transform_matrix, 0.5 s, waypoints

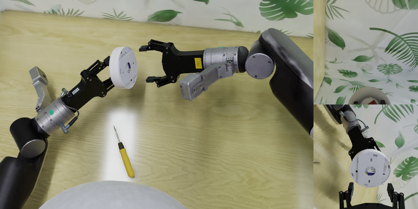R 476 15 193, 1 93 -36, 69 26 68, 69. L 465 104 169, 69 -70 15, 17 37 91, 47. Camera 115 -36 1105, 28 3 -96, 10 -100 0
right matrix: -0.723 0.691 0.007 0.476 0.255 0.257 0.932 0.015 0.642 0.676 -0.362 0.193; gripper: 0.069
left matrix: 0.698 0.174 0.695 0.465 0.606 0.372 -0.703 0.104 -0.381 0.912 0.154 0.169; gripper: 0.047

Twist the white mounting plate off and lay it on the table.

right matrix: -0.691 0.723 0.013 0.474 0.278 0.249 0.928 0.054 0.668 0.644 -0.373 0.180
left matrix: 0.698 0.172 0.695 0.465 0.607 0.373 -0.702 0.104 -0.380 0.912 0.156 0.169; gripper: 0.003
